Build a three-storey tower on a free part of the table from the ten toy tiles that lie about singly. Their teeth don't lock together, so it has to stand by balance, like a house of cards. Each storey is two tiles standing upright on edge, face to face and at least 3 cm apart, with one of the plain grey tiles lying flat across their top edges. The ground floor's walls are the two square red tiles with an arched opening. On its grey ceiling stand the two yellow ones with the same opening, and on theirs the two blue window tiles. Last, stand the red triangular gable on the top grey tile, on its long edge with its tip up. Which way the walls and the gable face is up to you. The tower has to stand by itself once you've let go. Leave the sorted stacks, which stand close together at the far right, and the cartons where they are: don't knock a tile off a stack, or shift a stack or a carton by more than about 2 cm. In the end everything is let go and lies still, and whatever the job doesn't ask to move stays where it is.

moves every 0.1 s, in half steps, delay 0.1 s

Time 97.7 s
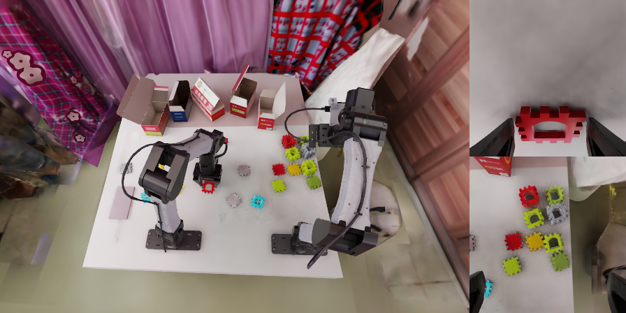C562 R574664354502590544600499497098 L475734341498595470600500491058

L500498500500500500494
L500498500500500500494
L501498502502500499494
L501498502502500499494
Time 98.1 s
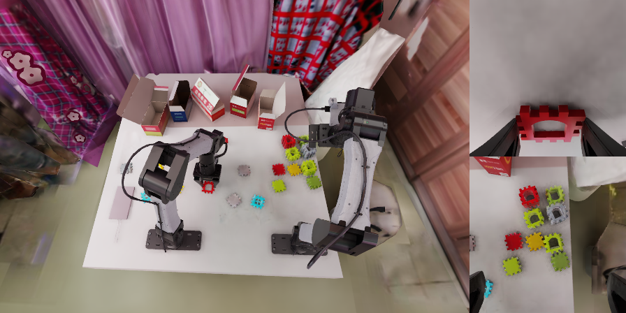C562 R574664354502590544600499497098 L475734341497595470600500491051

L501498502502500499495
L501498502502500499495
L501492502504500498507
L501484502506500499500
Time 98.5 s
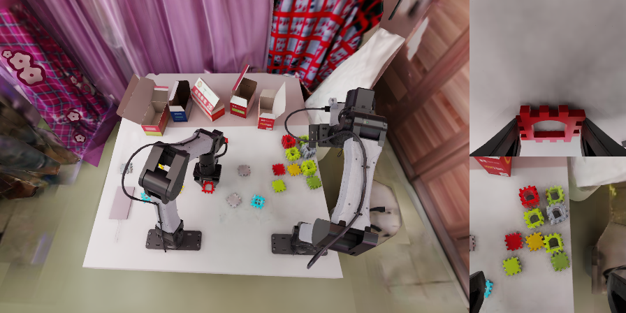C562 R574664354502590544600499497098 L475734341497595470600500491050

L502470504513500499500
L501456506519502498500
L500448511530504498500
L499448512537506499500
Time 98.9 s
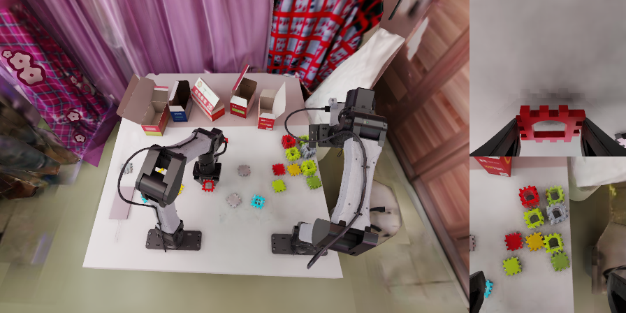C562 R574664354502590544600499497098 L475730343500597475600498492050

L498460516543508498500
L501474522548510499500
L504482533554512498500
L505484541557512496500
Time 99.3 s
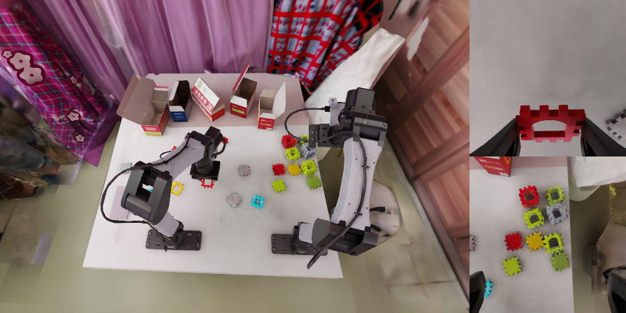C562 R574664354502590544600499497098 L475723343502600494599497489050

L508480549561512495500
L511478554563512494500
L513476560564512491500
L516474565566514491500
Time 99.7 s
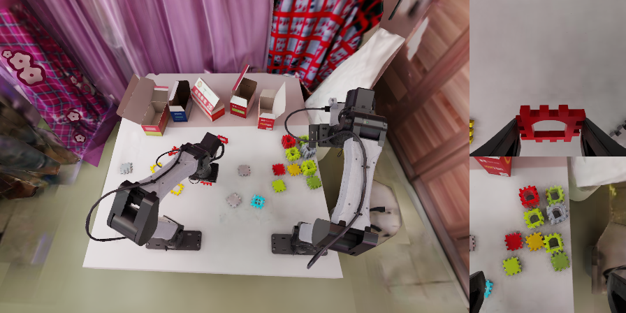C562 R574664354502590544600499497098 L474721346505598517599498484050

L517470567568514490500
L520466570569514489500
L523460573569514489500
L524456575571514488500
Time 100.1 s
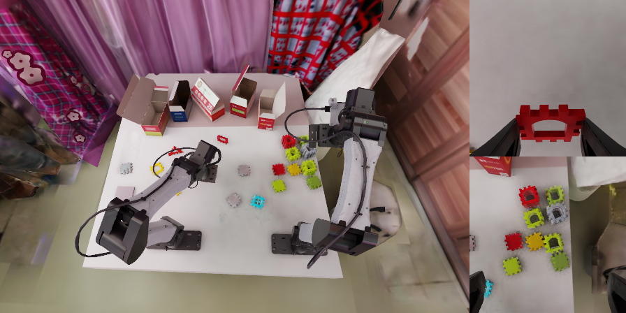C562 R574664354502590544600499497098 L475719351511591541598497479050

L527452576572514485500
L527448576574514485500
L528442582573512483500
L530436587575512482500
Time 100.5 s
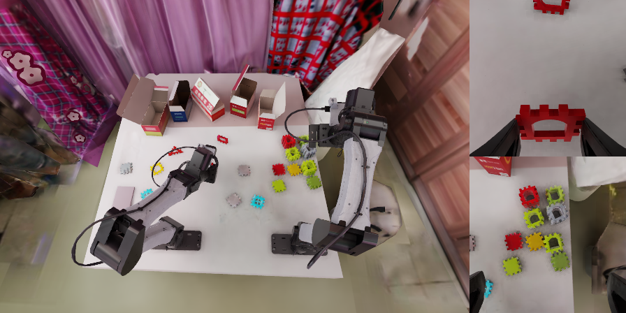C562 R574664354502590544600499497098 L477719357519577560596498473050

L530432592578510479500
L530434592578510479500
L531430589577510477500
L533418590581512475500
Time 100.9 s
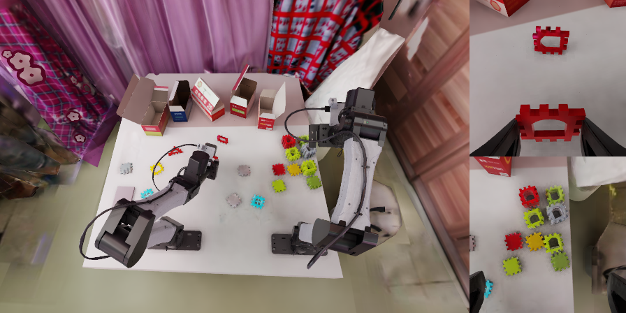C562 R574664354502590544600499497098 L478719366525560576595499469050

L534406588584512472500
L534398581586512471500
L530394568582510472500
L527392556576510475500
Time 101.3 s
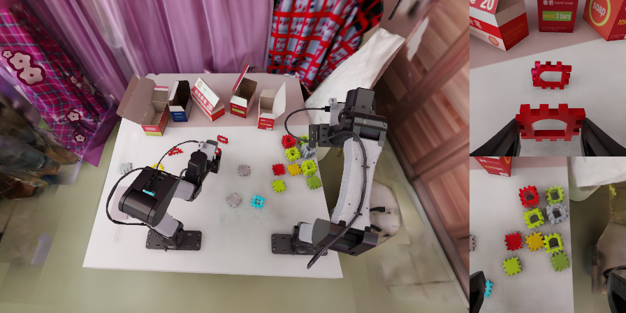C562 R574664354502590544600499497098 L481721377532540586594498466050

L520400541564508481500
L516412532552506484500
L515432524539504489500
L513458518526504495500
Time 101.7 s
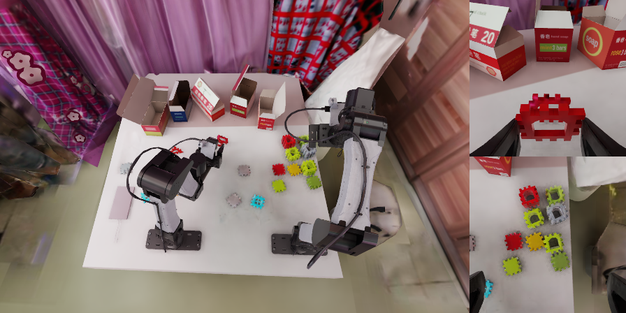C562 R574664354502590544600499497098 L484717383536522590593497463050

L508472514519502498500
L508476512517502499500
L507478510515502500500
L507480510515502500500
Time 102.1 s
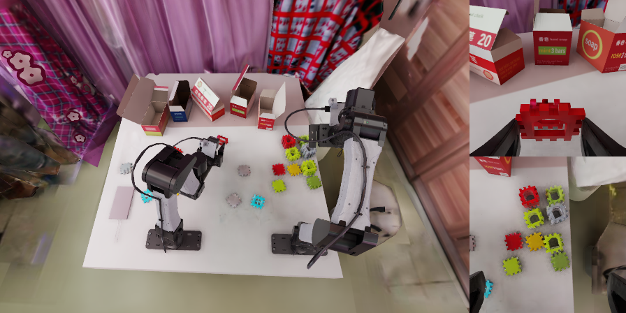C562 R574664354502590544600499497098 L485718385537521590593497463050

L506478508515502500500
L506476508515502500500
L506476508515502500500
L506476508515502500500
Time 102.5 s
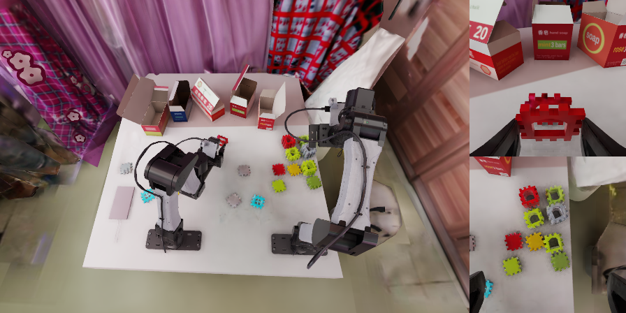C562 R574664354502590544600499497098 L485721385537523590593498462050

L504476509514502498500
L503472507514502498500
L503468507516502497500
L504468505517502499500
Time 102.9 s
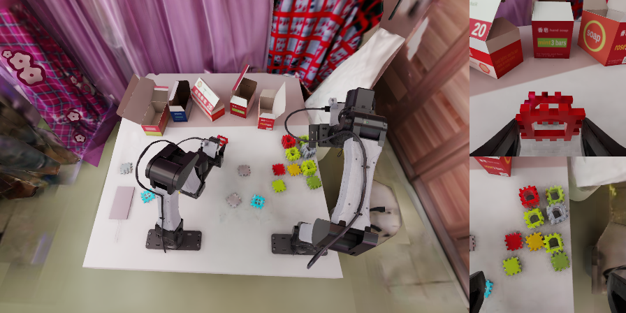C562 R574664354502590544600499497098 L485722386537524590593498462050

L504468505517500499500
L504468505517500499500
L504468505516500497500
L504468505517500499500
L504468505517500499500
L504468505517500499500
L504468505516500497500
L504468505516500497500
L502470505514500498500
L502470505514500498500
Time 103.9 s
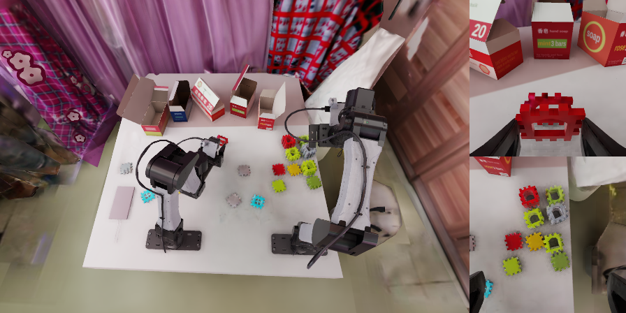C562 R574664354502590544600499497098 L485721386537523590593498462051

L504470505514500498500
L504470505514500498500
L503470503514500498500
L502470505514500498500
L502470504514500498500
L504470505514500498500
L504470505514500498500
L504470505514500498500
L502470504514500498500
L502470504514500498500
L502472504514500498500
L503476503513500499500
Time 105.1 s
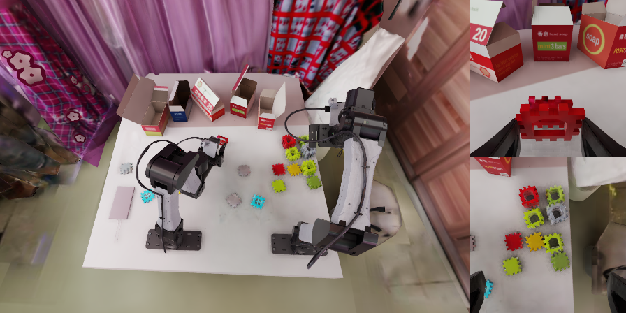C562 R574664354502590544600499497098 L485721386537522590592498462051

L503478503510500498500
L502480504510500498500
L502480504510500498500
L501484502508500499500
L502486499506500499500
L500492500504500500500
L499498498501500502500
L498502496
L498506496497500503500
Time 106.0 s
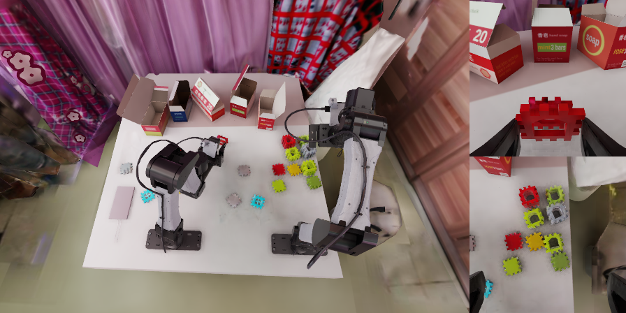C562 R574664354502590544600499497098 L485721386537522590592499462051

L498510495495500504500
L498510495495500504500
L498508495495500504500
L498508495497500503500
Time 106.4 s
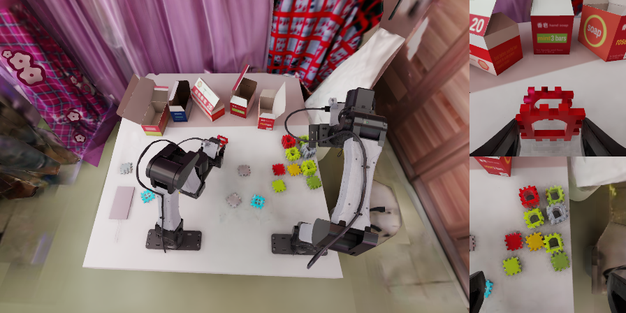C562 R574664354502590544600499497098 L485723385537526589592499462051

L498504495497500503500
L498504495497500503500
L498508495497500503500
L498502495
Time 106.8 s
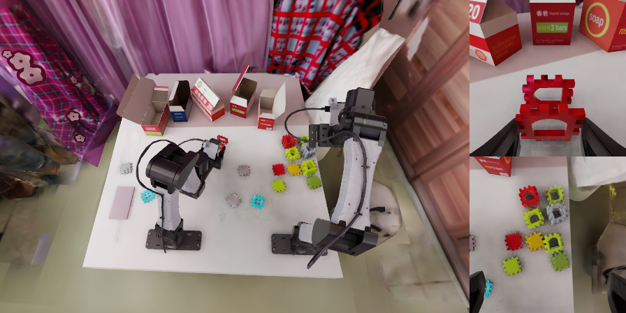C562 R574664354502590544600499497098 L485726385537531588592499462051

L498498496501500502500
L498500496
L498500496
L498498496
L498498496
L498498496
L498498496
L498498496
L498500496
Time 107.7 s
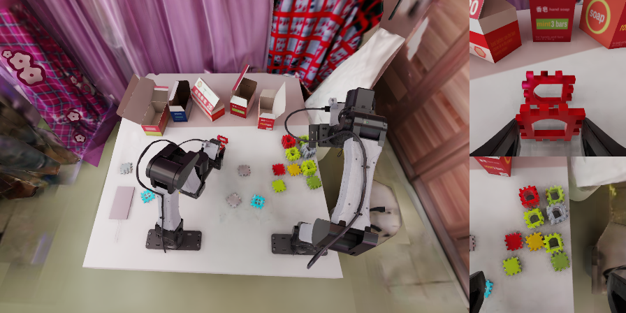C562 R574664354502590544600499497098 L485727384536531588592499462051

L498498496
L498498496
L498498496
L498500496
L498500496
hold
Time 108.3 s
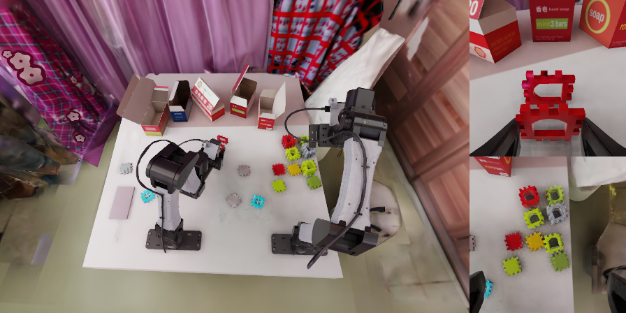C562 R574664354502590544600499497098 L484727384536531588592500462051

hold
hold
hold
hold
hold
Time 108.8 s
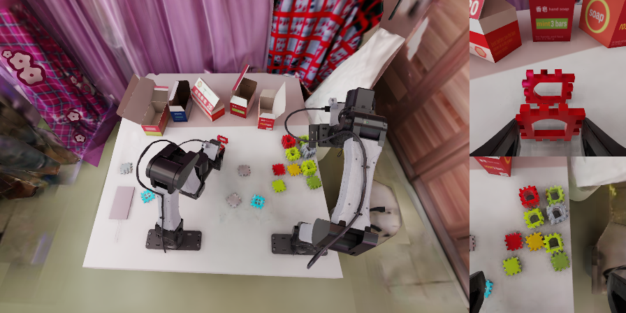C562 R574664354502590544600499497098 L484727384536531588592500462051

hold
L500498500498500501520
L500498500498500501520
L500498500498500501512
hold
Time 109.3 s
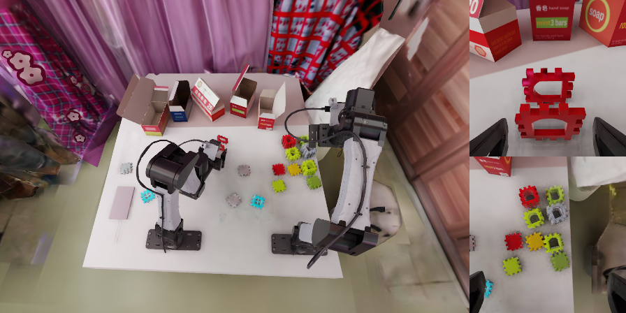C562 R574664354502590544600499497098 L484727384536532588592500462070

L501496502
L501494502
L499488498
L498482495
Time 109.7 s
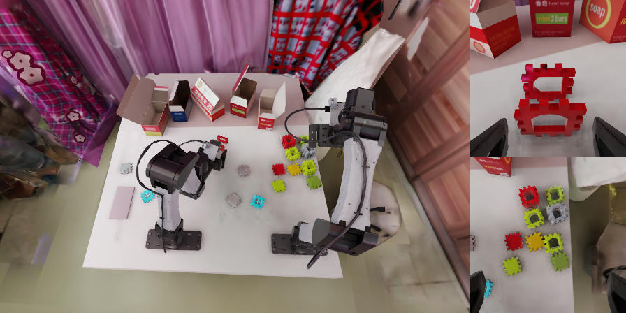C562 R574664354502590544600499497098 L484728383536533587592500462070

L492472482500500500500
L490466472
L491464465495498502500
L493468459489496505500
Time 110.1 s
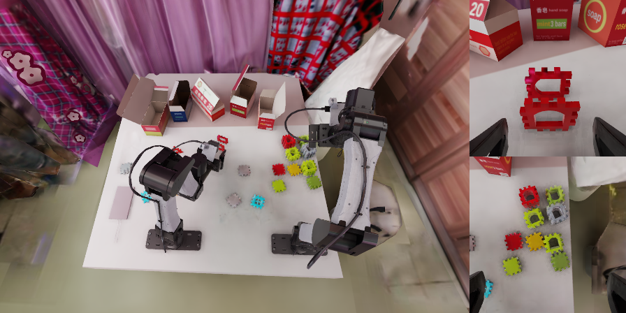C562 R574664354502590544600499497098 L483724380536533587592500462070

L505482461477492508500
L515498460465488511500
L525520463452482515500
L526528471446476517500
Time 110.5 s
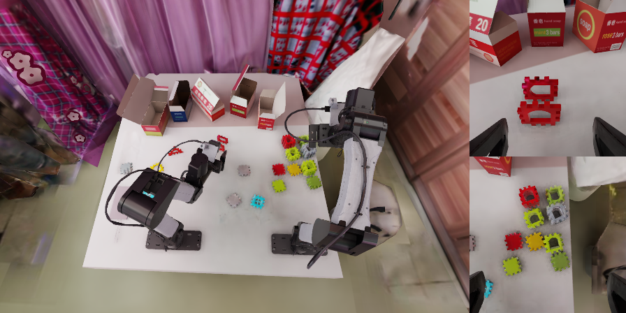C562 R574664354502590544600499497098 L485716375534538586593500463070

L525530472442472517500
L519532470440468518500
L517530464440466518500
L516526462442466517500
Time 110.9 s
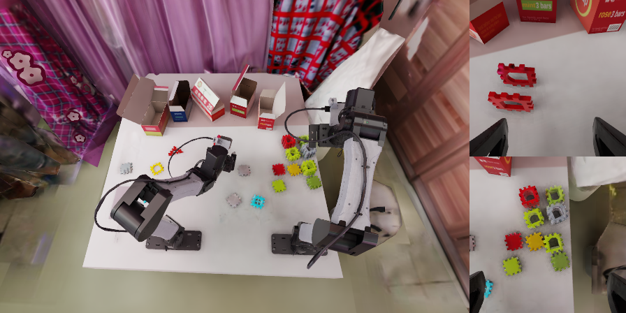C562 R574664354502590544600499497098 L494716372525559577596498471070

L514532459440466518500
L511534456439466516500
L513528455439468516500
L516522453440468513500
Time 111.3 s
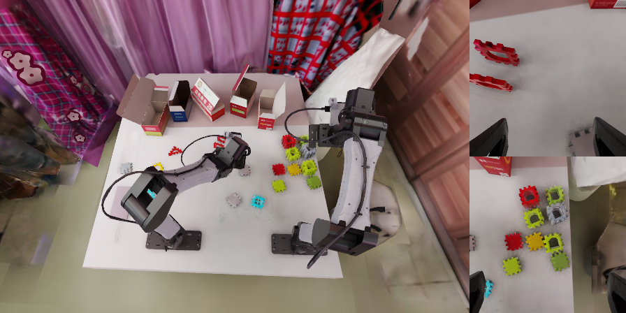C562 R574664354502590544600499497098 L501717369513577562598497483070

L519518450441470511500
L521516445440470509500
L521520443442472508500
L521520445443474505500
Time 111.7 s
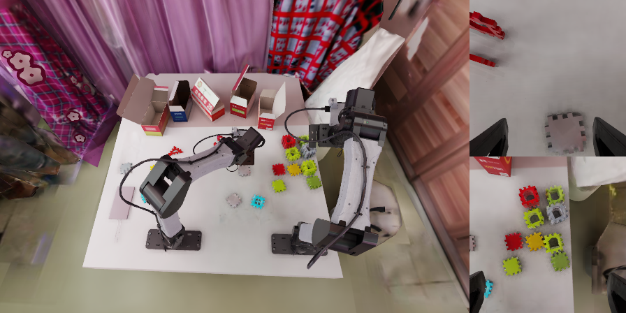C562 R574664354502590544600499497098 L507717367504590543600497496070

L514530448450478507500
L508536453459482505500
L501532458469486505500
L499528468478490505500
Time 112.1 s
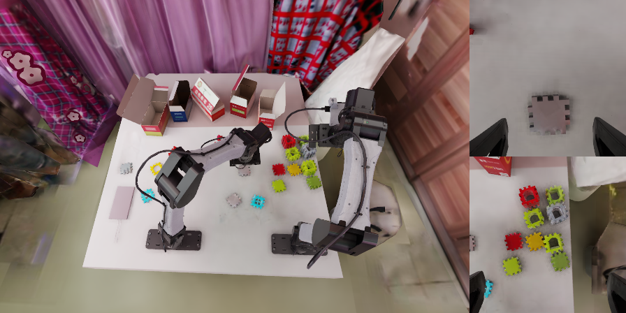C562 R574664354502590544600499497098 L511721363501597524600497506070

L501522478486494504500
L502520484490496502500
L502522486491496504500
L499522487491496504500
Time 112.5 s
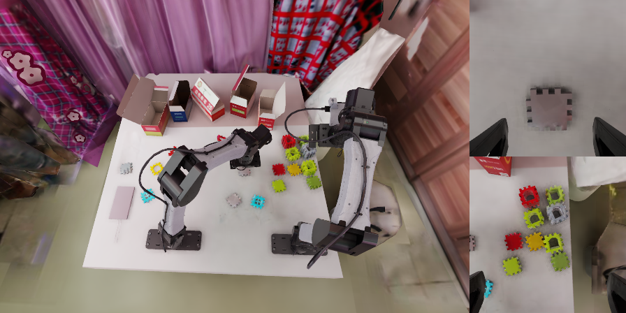C562 R574664354502590544600499497098 L511723361501598520600498508070

L498526486492496506500
L499528487493496505500
L497524488493496505500
L496522486493498505500
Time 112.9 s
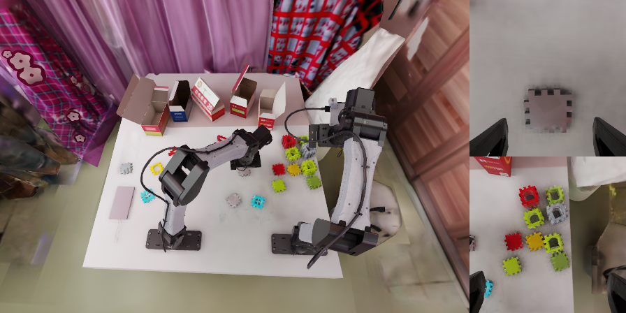C562 R574664354502590544600499497098 L511725361500598519600498509070

L494518487493498505500
L494516487493498505500
L494516487493498505500
L494516485493498505500
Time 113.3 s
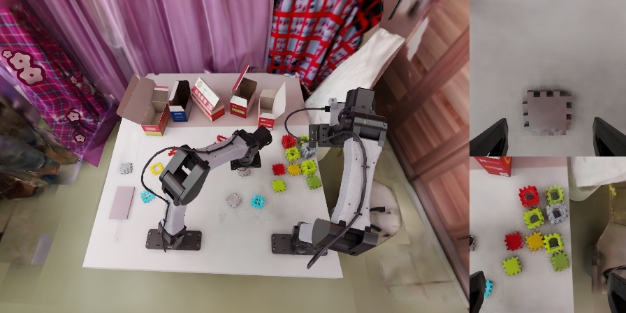C562 R574664354502590544600499497098 L511726361501598519600498509070

L494516485493498505500
L494514485493498505500
L494514487493498505500
L494514487493498505500
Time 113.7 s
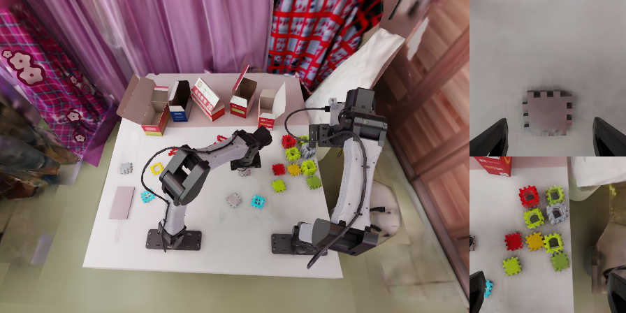C562 R574664354502590544600499497098 L511726361501598519600498509070

L494512487493498505500
L494512487493498505500
L494512485493498505500
L494512485493498505500
L494514487493498505500
L494514485493498505500
L494512485493498505500
L494512485493498505500
L494512485493498505500
L494512487493498505500
L494512487493498505500
L494512487493498505500
L494512487493498505500
L494512487493498505500
L495510489495498504500
L497506493
L496502495
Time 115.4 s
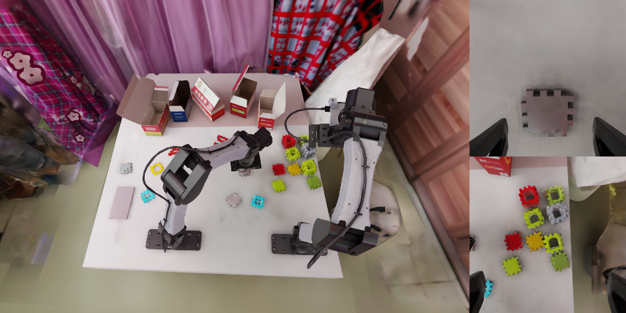C562 R574664354502590544600499497098 L512727360500598517600498510070

L497500497
L497500497
L496506495
L497510493
L497516493
L499518494
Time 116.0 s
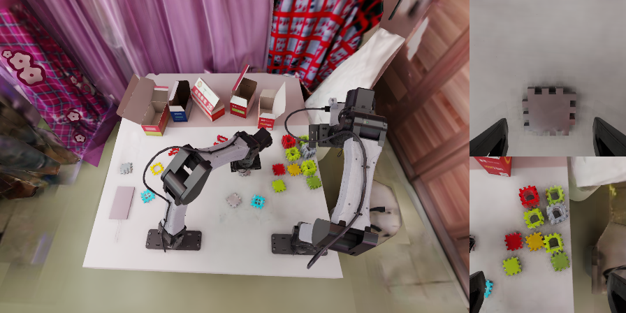C562 R574664354502590544600499497098 L511728359499599516599499510070

L501514497
L503516501
L503516503
L503514503
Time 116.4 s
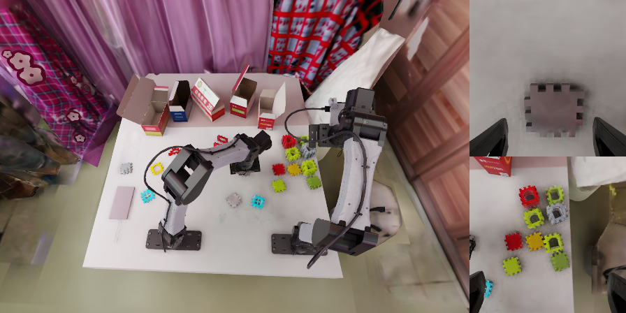C562 R574664354502590544600499497098 L510730358498599515599501510070

L503514503
L503512503
L503512503
L502514504
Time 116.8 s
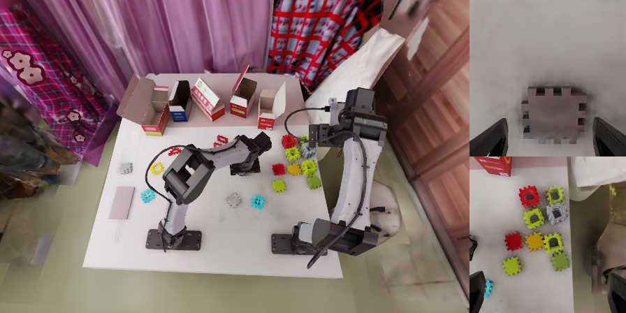C562 R574664354502590544600499497098 L511732358498599516599500510070

L502512504
L502512504
L502512504
L503512503
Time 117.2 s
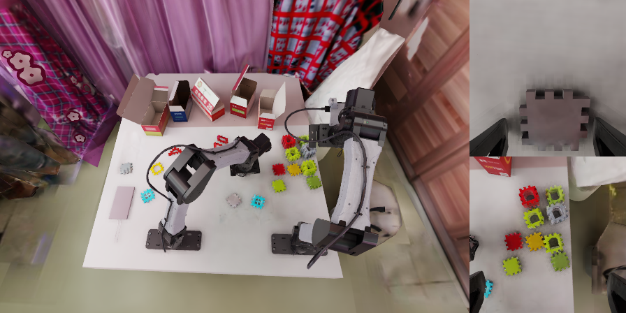C562 R574664354502590544600499497098 L511734358498599516599500510070

L502512504
L500500500
hold
L500498500
L499496498
L499496498
L497494499
L499494498
L499494498500500500495
L500494500500500500495
L501494502502500499494
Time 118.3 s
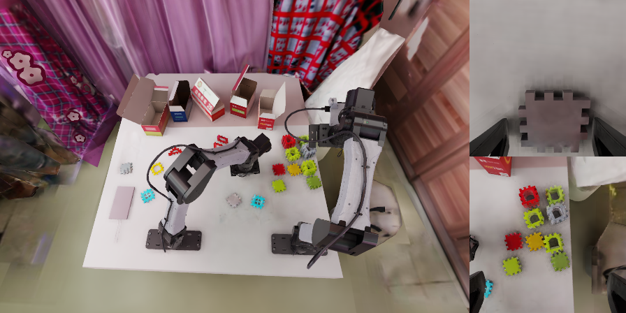C562 R574664354502590544600499497098 L511734358498599516599500510067

L501492502502500499494
L501492502502500499494
L501492502502500499494
L501492502502500499494
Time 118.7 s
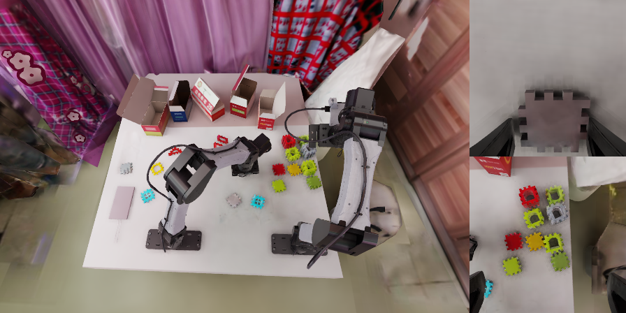C562 R574664354502590544600499497098 L511734358498599516599500510058

L501494502502500499494
L501492502502500499494
L501494502502500499494
L501494502502500499494
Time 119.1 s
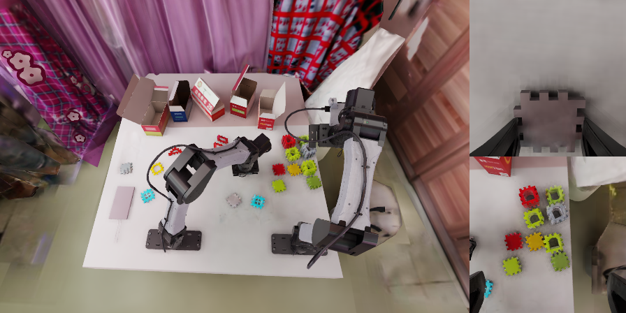C562 R574664354502590544600499497098 L511734358498599516599500510051

L501494502502500499495
L501494502502500499495
L501486502502500499507
L501480502
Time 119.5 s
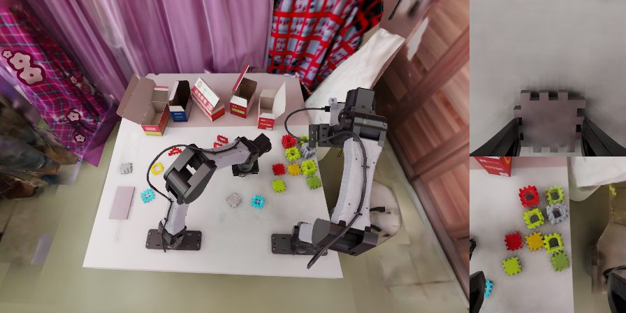C562 R574664354502590544600499497098 L511734358498599516599500510050

L497464508502502499500
L492448512502504499500
L482430534505512498500
L473414552509520496500
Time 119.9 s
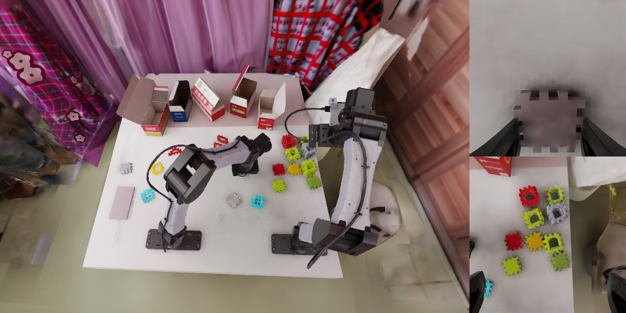C562 R574664354502590544600499497098 L510733357497599515600502509050

L460416568512526497500
L453424576513530499500
L455436570511532500500
L456440570511536500500
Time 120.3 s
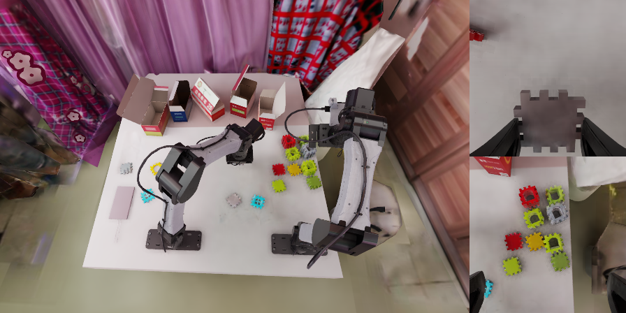C562 R574664354502590544600499497098 L505723367500598519600500501050

L457438571512538497500
L456436574514540496500
L457434576515540495500
L458432578515540495500
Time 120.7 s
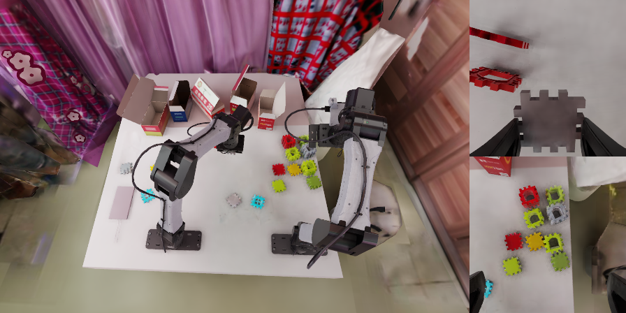C562 R574664354502590544600499497098 L496718377502598521599501487050

L464436573515538495500
L466444567513536494500
L469460558509534496500
L480478539505528498500
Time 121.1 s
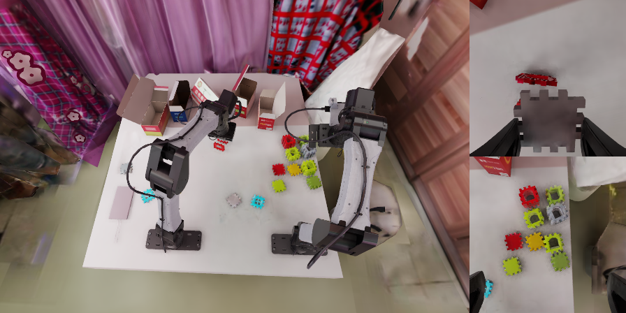C562 R574664354502590544600499497098 L490709388507596527596500473050

L487498525500522500500
L493514514496518502500
L494524511494512501500
L494524511494508501500
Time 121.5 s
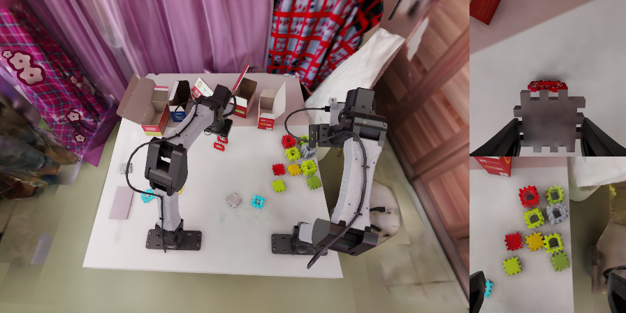C562 R574664354502590544600499497098 L487709390509596525593501464050

L494522511496504500500
L498514510
L498512510497504499500
L497514508
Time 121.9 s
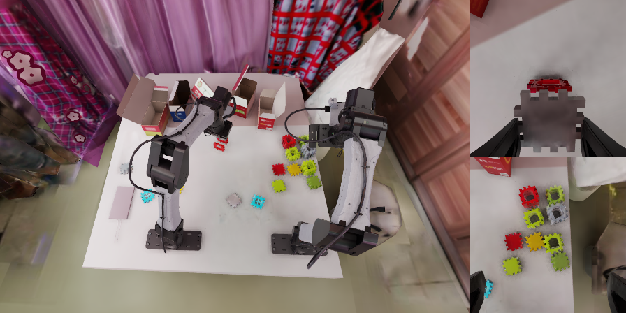C562 R574664354502590544600499497098 L487712390508597522593501463050

L496520506496502500500
L496518506
L494520507
L495518504496502500500
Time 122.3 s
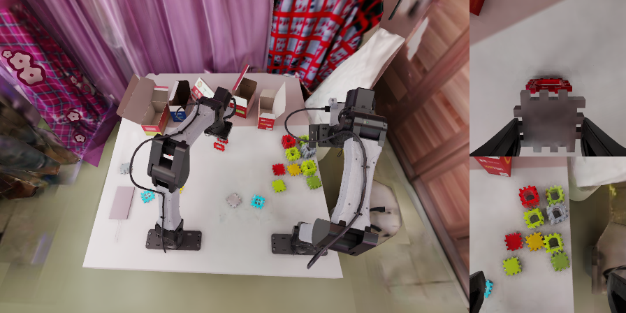C562 R574664354502590544600499497098 L487714390508598521593501463050

L496516506
L496516506
L496512506
L496508506
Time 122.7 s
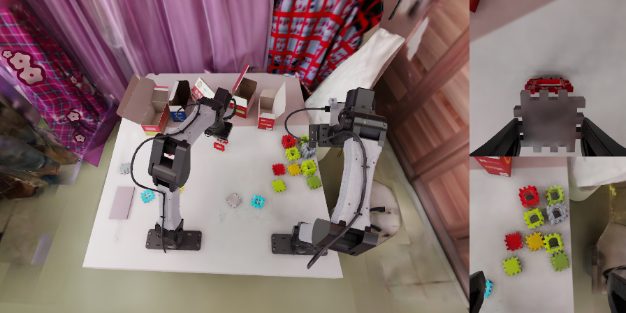C562 R574664354502590544600499497098 L487715390507598520593501463050

L494506507
L494506507
L496506506
L496506506
L496506506
L496506506
L496506506
L496506506
L496506506
L500502504
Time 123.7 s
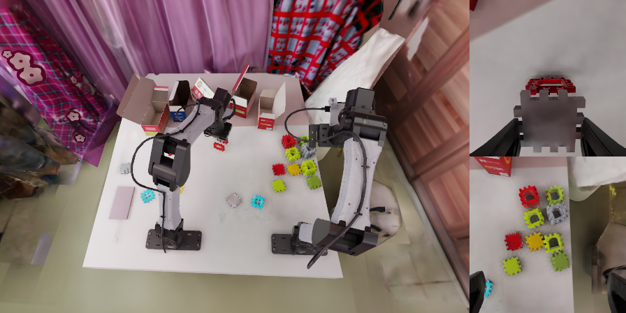C562 R574664354502590544600499497098 L486716390507598518593500462050

L502498505
L502496505
L502496505
L502496505
L502496505
L502496505
L502496505
L502496505
L502496505
L502496504
L502496504
L501498502
L501498502
hold
L501502502
L500506500498500501500
L498512496
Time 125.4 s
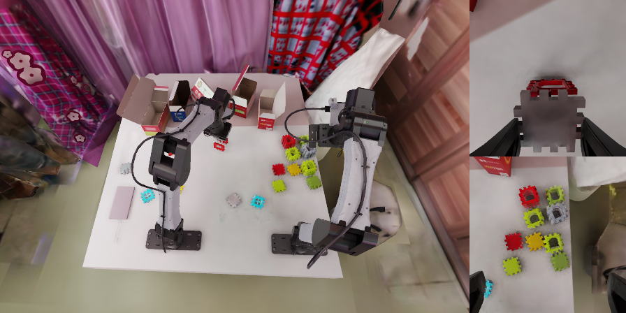C562 R574664354502590544600499497098 L486716390508598518592500462050

L498516495495500502500
L495518493495500502500
L494520492495500502500
L494520492495500502500
